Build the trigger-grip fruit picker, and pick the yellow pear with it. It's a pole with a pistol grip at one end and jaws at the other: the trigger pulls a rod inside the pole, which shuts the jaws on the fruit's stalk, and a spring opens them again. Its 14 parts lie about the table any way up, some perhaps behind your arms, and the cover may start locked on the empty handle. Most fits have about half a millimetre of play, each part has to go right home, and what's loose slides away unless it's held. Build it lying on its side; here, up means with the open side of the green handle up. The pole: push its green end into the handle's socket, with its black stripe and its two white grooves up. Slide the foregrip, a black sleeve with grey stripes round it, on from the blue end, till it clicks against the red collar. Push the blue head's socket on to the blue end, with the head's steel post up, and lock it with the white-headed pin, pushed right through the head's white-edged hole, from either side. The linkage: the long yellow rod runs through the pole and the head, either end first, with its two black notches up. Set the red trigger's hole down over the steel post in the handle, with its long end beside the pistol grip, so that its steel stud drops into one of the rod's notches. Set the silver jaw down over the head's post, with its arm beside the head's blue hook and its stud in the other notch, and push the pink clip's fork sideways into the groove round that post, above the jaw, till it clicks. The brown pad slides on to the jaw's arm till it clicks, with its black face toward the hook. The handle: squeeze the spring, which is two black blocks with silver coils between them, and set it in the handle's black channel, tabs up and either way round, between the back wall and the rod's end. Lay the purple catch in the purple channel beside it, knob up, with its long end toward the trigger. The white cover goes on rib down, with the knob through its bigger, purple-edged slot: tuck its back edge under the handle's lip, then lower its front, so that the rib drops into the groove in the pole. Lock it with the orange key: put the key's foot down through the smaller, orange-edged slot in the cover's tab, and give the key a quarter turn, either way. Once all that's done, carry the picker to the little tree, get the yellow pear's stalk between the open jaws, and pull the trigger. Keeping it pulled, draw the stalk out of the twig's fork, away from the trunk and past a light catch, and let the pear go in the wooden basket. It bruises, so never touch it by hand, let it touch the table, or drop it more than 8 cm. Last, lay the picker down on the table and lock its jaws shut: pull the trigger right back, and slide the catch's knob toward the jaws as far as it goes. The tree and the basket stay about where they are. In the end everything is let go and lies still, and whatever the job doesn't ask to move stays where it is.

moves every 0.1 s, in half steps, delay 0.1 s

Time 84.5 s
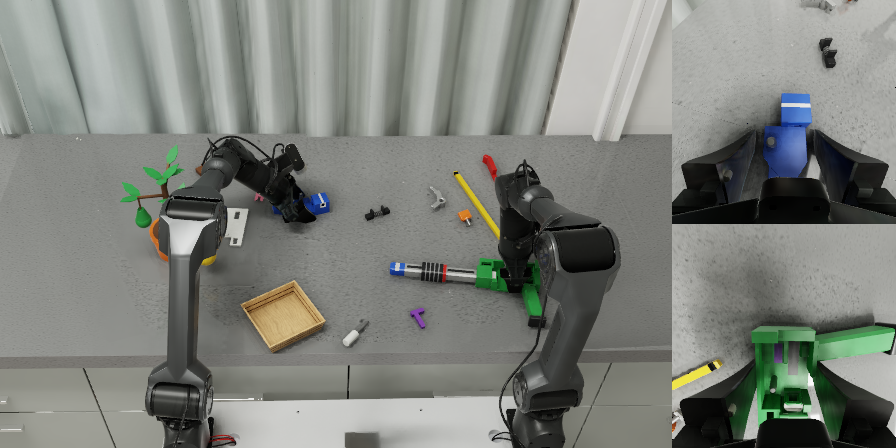C545 R585765479514599499486501401058 L485768531562576519531499405067

hold
hold
L500498500500498500460
L500498500500498500460
L500496500500500500460
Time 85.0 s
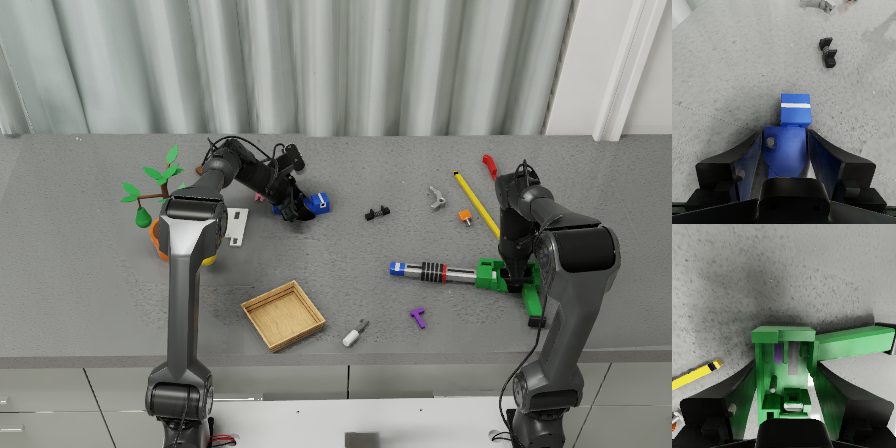C545 R585765479514599499486501401058 L485768531561576519531499405049

L500498500500500500460
L500498500500500500460
L500498500500500500460
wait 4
R500510500501500504490
R500518500502500509490
R500518500502500509490
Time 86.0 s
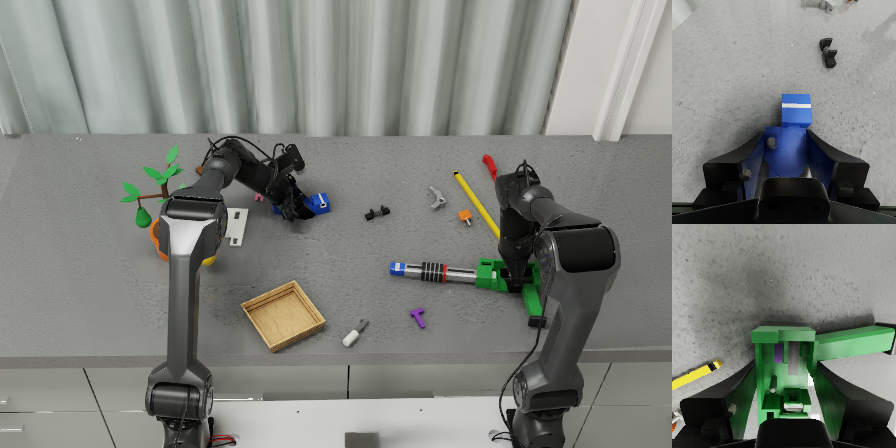C545 R585765479514599499486501401058 L485768532561576519531499405046

R497514500502502506490
R497508500
R497508500
R497508500
R497508500
R497508497
R497508497
R499508498
